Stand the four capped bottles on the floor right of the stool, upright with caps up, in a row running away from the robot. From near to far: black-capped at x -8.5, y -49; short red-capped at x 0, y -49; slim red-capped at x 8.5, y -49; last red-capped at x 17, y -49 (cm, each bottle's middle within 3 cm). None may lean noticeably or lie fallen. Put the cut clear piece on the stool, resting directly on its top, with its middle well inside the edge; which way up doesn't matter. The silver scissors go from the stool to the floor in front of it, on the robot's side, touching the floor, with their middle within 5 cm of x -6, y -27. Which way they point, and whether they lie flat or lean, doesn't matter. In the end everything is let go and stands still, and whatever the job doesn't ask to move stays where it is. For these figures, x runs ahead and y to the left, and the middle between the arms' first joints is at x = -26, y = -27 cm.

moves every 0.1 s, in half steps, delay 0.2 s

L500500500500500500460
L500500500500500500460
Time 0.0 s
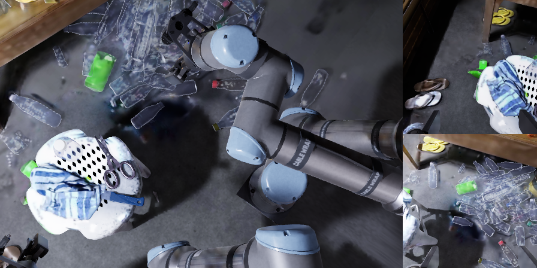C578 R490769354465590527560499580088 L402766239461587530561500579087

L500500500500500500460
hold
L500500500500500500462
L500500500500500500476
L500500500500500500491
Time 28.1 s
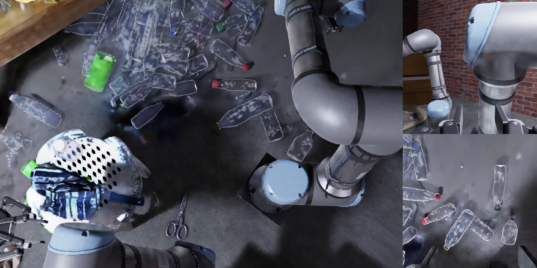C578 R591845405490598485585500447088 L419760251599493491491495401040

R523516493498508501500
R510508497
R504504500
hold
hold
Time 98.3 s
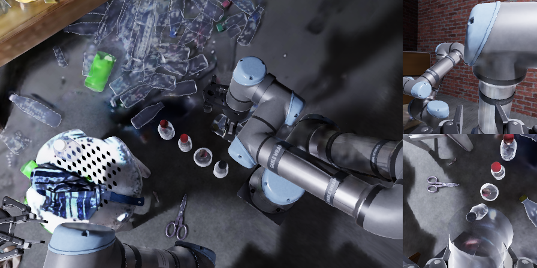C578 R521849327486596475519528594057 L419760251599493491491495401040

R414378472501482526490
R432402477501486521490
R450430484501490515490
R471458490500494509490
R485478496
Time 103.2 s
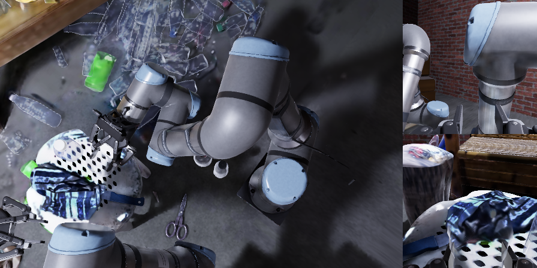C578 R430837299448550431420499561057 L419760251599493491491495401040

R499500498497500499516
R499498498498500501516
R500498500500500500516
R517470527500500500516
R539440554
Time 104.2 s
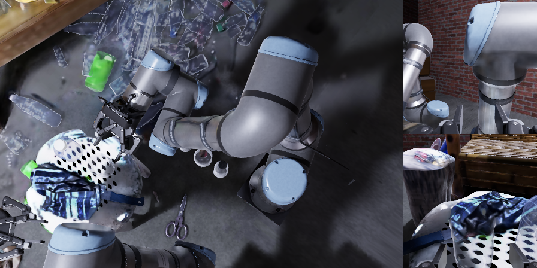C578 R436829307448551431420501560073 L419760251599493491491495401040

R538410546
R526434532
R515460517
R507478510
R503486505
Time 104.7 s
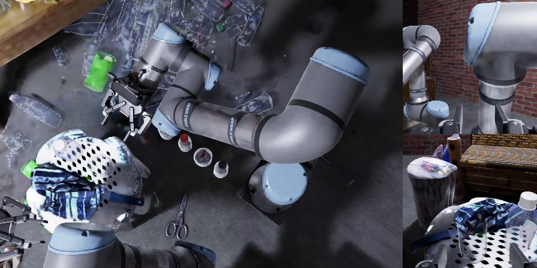C578 R443814317448550431420501560073 L419760251599493491491495401040

R502492504
R499494503
R499494503
R498494501
R500496500
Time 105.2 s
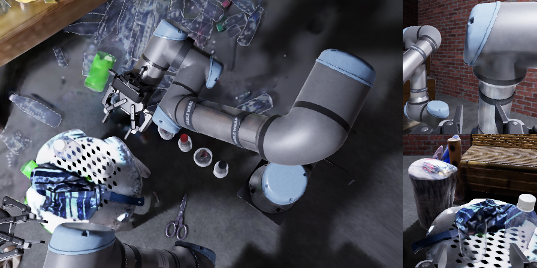C578 R444812317448550431420501560073 L419760251599493491491495401040

R500496500
R500496500
R500496500
R500496500
hold
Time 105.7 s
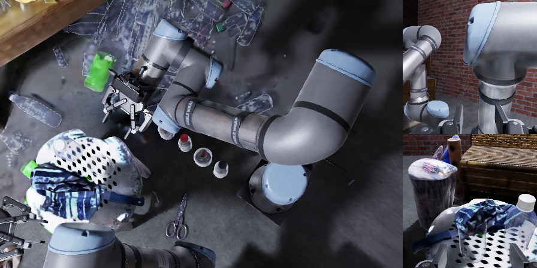C578 R444812318448550431420500560073 L419760251599493491491495401040

hold
hold
hold
hold
hold
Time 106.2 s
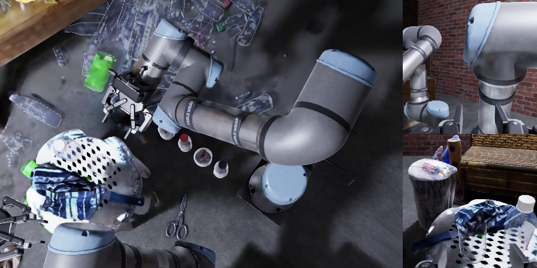C578 R444812317448550431420500560073 L419760251599493491491495401040

done
